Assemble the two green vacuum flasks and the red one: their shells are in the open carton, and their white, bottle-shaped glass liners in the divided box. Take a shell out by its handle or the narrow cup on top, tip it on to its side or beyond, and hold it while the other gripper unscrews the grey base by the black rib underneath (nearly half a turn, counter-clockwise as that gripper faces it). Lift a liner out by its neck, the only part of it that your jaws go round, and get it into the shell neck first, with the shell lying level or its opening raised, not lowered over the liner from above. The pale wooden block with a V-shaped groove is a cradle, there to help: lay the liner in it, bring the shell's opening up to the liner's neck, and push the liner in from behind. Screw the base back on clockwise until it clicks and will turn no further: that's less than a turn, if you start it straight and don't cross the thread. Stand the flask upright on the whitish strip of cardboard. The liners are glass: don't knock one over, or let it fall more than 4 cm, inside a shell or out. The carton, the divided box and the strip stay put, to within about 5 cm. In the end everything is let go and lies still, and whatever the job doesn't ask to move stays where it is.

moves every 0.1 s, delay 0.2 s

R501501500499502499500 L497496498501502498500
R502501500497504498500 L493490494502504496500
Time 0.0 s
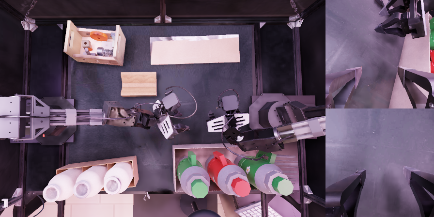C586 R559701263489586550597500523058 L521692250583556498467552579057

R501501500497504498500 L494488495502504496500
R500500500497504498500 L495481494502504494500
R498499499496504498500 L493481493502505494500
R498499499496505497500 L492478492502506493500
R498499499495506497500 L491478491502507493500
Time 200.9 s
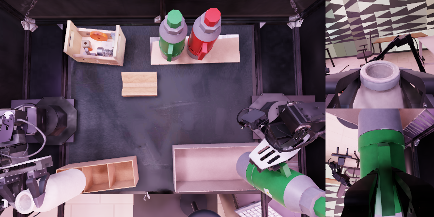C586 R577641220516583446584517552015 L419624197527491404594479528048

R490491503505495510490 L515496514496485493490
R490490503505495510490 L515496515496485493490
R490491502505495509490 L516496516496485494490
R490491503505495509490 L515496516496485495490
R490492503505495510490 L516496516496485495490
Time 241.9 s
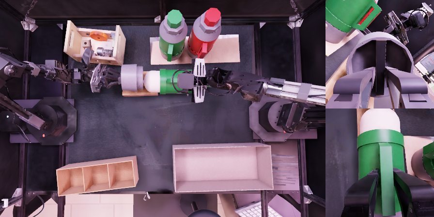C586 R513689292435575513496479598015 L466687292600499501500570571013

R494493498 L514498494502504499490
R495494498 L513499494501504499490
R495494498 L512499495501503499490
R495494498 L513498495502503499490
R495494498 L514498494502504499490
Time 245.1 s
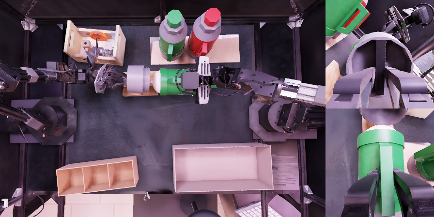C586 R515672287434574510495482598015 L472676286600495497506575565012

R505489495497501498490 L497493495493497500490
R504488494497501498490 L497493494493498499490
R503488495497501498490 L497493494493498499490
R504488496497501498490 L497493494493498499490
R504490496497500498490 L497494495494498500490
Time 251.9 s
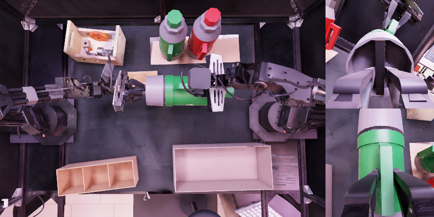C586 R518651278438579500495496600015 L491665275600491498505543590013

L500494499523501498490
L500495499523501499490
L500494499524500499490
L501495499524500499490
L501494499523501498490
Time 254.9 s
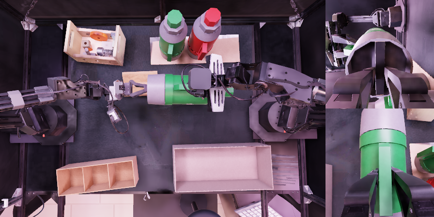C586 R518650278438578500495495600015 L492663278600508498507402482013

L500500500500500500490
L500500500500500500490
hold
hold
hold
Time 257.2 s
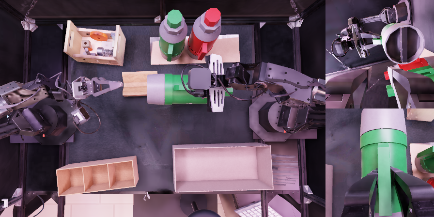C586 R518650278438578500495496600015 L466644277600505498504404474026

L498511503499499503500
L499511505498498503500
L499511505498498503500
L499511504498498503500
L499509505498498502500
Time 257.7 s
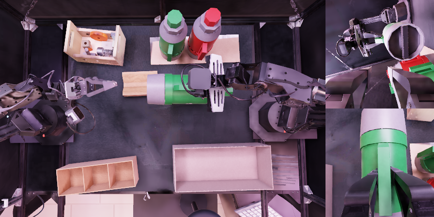C586 R518650278438578500495496600015 L465644276600506497505404472026

L500506503
L500503502
hold
hold
hold
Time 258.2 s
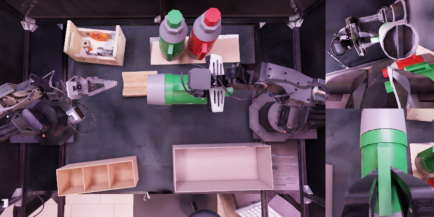C586 R518650278438578500495496600014 L465647277600508498507404474026

R506501501501499499490
R512502502502499498490
R517502502502499498490
R513499503
R514498504502500499490
R516499506503500499490
R519500506503499499490
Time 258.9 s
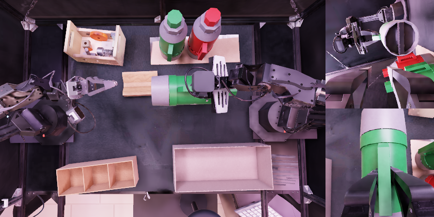C586 R522652277440580500492494600014 L465647277600508498507404474026

R520500506503499499490
R520501506502500498490
R520501505502500498490
R520502505503499498490
R515501505
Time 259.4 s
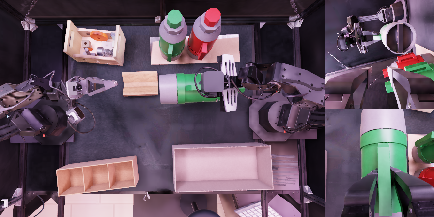C586 R529652279442582502490491599015 L465647277600508498507404474026

R514501505502500499490
R516502506502500498490
R518503506503500498490
R519503507503499498490
R519503507503499498490
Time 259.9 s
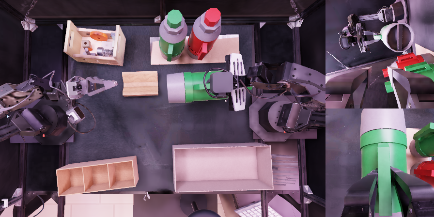C586 R535653280444583504488487598014 L465647277600508498507404474026

R520504507502500497490
R519504506502500497490
R519504506502500498490
R514503504
R514504505502500498490
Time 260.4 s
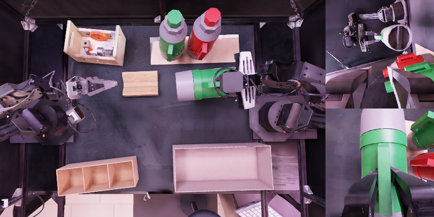C586 R542654282446584506485483597014 L465647277600508498507404474026

R515505506502499497490
R517505507502499497490
R518505508502500497490
R518506507502500497490
R518505506502499497490
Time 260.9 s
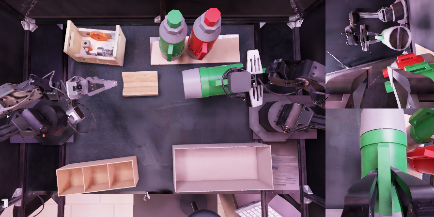C586 R548654285448585508483480596014 L465647277600508498507404474026

R518506506502499497490
R518506507502499497490
R513506505
R512505505501500498490
R514506506501500497490
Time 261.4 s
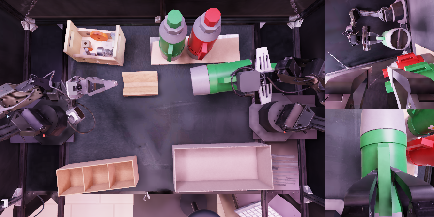C586 R555656288450586511479476595014 L465647277600508498507404474026

R516507508502499496490
R516507509502500497490
R516507509502500497490
R517507508501499497490
R517507508501499496490
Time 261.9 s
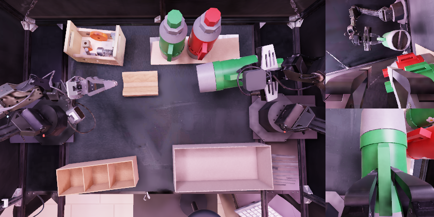C586 R560657290453587514476472593014 L465647277600508498507404474026

R517508508501500496490
R511507505
R510506506501500497490
R512507508501499497490
R515508510502499496490
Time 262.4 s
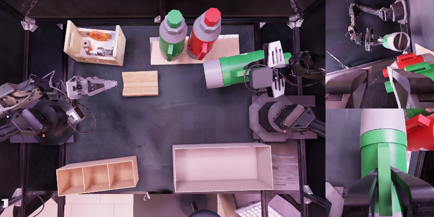C586 R566658294456588517472469591014 L465647277600508498507404474026

R516509512502500496490
R514508510501499497490
R515509511501499497490
R515508510501500497490
R515508510501500496490
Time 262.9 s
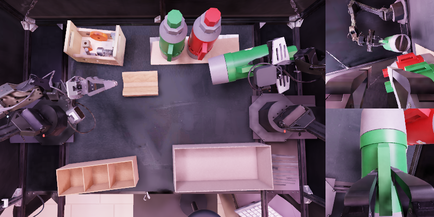C586 R571659298458589520468465588014 L465647277600508498507404474026

R509507506
R509508507500500497490
R510509510501499497490
R512510514501499497490
R512510515501500496490
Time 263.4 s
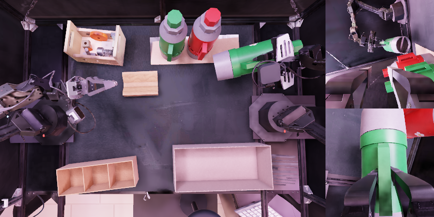C586 R575660302461589523465462586014 L465647277600508498507404474026

R511509513501500497490
R510509513501499497490
R511509514502499497490
R511510514502499497490
R508508509
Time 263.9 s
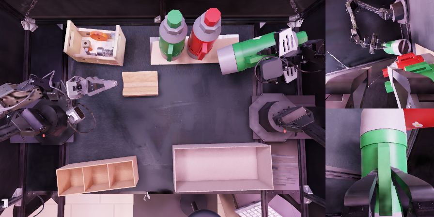C586 R580663309465589528460459582014 L465647277600508498507404474026

R507508509500500498490
R506508511500500497490
R507509514501499497490
R508509516502499497490
R509508517502500497490
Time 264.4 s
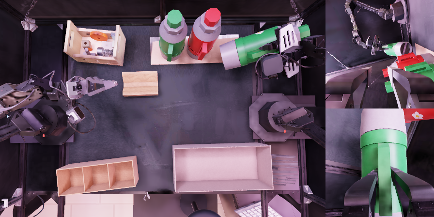C586 R582665314467590530457457579014 L465647277600508498507404474026

R508508516502500497490
R508508516502499497490
R509508516502499497490
R507505512
R506505512501500498490
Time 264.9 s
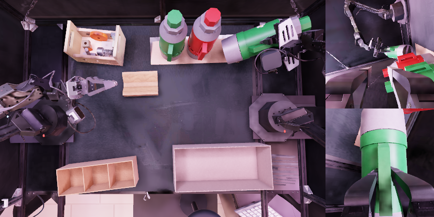C586 R585667320470589534453456576014 L465647277600508498507404474026

R504504513502499498490
R504504515502499498490
R505503516503500498490
R505502515503500498490
R505501514502500498490
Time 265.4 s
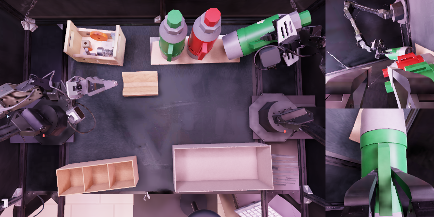C586 R586669325472589535450455574014 L465647277600508498507404474026

R504501513502500498490
R504501513
R504500512502500499490
R504500511
R504500510502500499490
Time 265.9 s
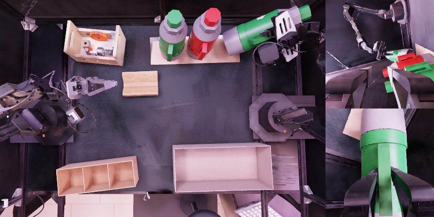C586 R587671329474589537448454572014 L465647277600508498507404474026

R503499508
R502499508
R503499508501501499490
R503499508
R503499508502500499490
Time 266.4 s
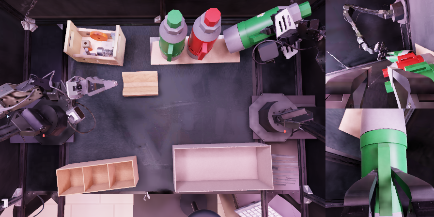C586 R587671331474589538447454571014 L465647277600508498507404474026

R503498508
R503499508
R503500508
R503500508501501499490
R502499508
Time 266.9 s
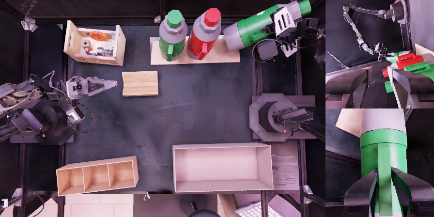C586 R587672333475589539445454570014 L465647277600508498507404474026

R503498508
R503499507502500499490
R503499506
R502499505
R503499503
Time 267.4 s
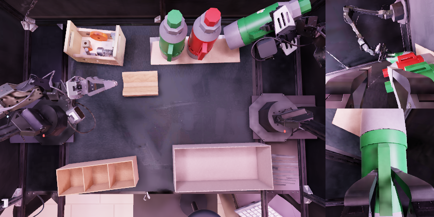C586 R587672335475588541445453569014 L465647277600508498507404474026

R503500503
R503499503
R503499503
R502499502
R501499502
hold
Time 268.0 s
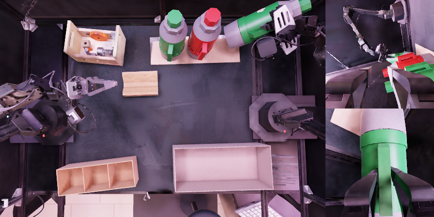C586 R588672335476588541445453569014 L465647277600508498507404474026

hold
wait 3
R502503500498502500490
R504508500495505499490
R504512500494506497490
R504515500494506497490
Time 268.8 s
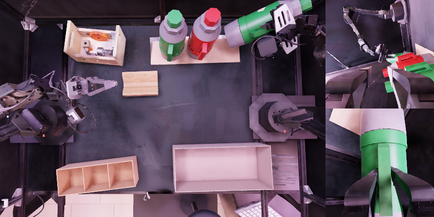C586 R589673336478589539447455572014 L465647277600508498507404474026

R495511498497502493490
R487506496500499490490
R486502495501497492490
R485503494501496491490
R485503493500497489490
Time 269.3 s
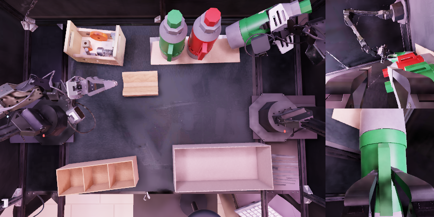C586 R587675336489591540447461575014 L465647277600508498507404474026

R482502493501496487490
R487504493500496491490
R487504493500495490490
R486504493500496489490
R484505492501495487490
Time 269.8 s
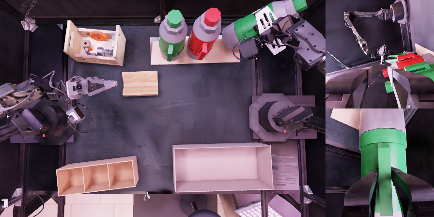C586 R582675336499591542441466573014 L465647277600508498507404474026

R484506490501493486490
R484506490502492486490
R486506491502493487490
R487508489502493487490
R486508488503492486490
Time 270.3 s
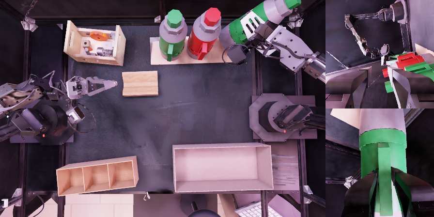C586 R576675334511588547430473566014 L465647277600508498507404474026

R489508489502492488490
R490509488502491487490
R490510487503490487490
R493509488503492489490
R495510487503492489490
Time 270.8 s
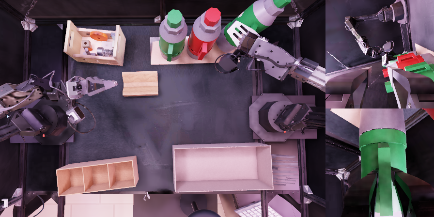C586 R570676331519582554419482556014 L465647277600508498507404474026

R495510486504491489490
R495511486503491489490
R498511487503491489490
R499511487503491490490
R500511487504492490490
